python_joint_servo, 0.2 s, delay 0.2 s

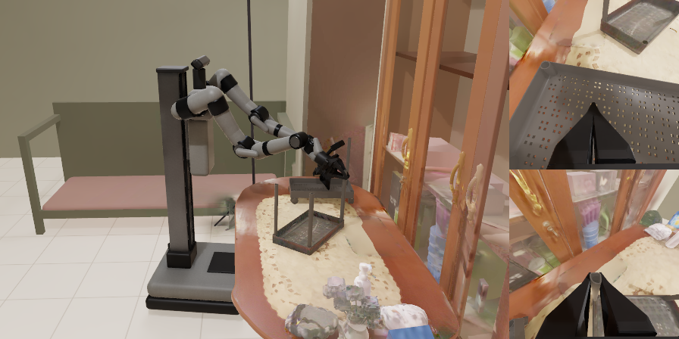R joints -21 -13 32 -96 -18 48 -1, 686 -407 220, 78 -45 -44, -50 -87 0, 13. L joints -38 -15 -22 -38 -17 14 -50, 641 -132 59, 20 -71 -67, -96 -27 0, 0. Torso joints 504. Base. Camera 501 -2062 842, -10 93 -34, 99 10 0
right.servo_j([-0.365, -0.224, 0.552, -1.671, -0.318, 0.844, -0.018])
right.gripper.move(0.013)
left.servo_j([-0.660, -0.260, -0.383, -0.664, -0.303, 0.236, -0.872])
left.gripper.move(0.000)
torso.move(0.504)
base.move(0.000, 0.000, 0.000)

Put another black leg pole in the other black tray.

right.servo_j([-0.349, -0.230, 0.554, -1.660, -0.315, 0.811, -0.014])
right.gripper.move(0.000)
